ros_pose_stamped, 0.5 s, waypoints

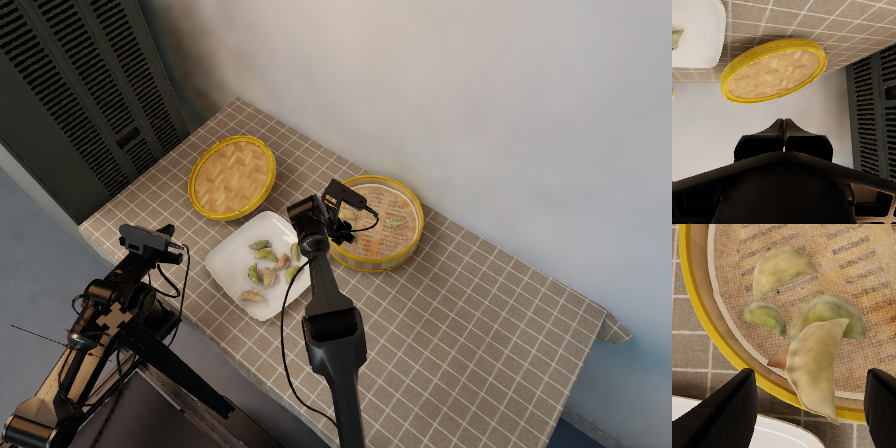R 416 58 121, 45 3 -89, 0 -100 -3, 46. L 163 352 160, 88 31 -35, -30 95 8, 0. Camera -40 -284 1061, 42 31 -85, 59 -81 0
right_pose: {position: {x: 0.4162, y: 0.0575, z: 0.1214}, orientation: {x: -0.972, y: 0.005, z: -0.233, w: 0.015}}
right_gripper: {position: 0.0458}
left_pose: {position: {x: 0.1632, y: 0.3521, z: 0.1599}, orientation: {x: -0.105, y: 0.815, z: 0.118, w: 0.557}}
left_gripper: {position: 0.0000}

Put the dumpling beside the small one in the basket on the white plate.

right_pose: {position: {x: 0.4204, y: 0.0492, z: 0.1185}, orientation: {x: -0.973, y: 0.019, z: -0.231, w: 0.004}}
right_gripper: {position: 0.0467}
left_pose: {position: {x: 0.1634, y: 0.3525, z: 0.1601}, orientation: {x: -0.102, y: 0.815, z: 0.122, w: 0.557}}
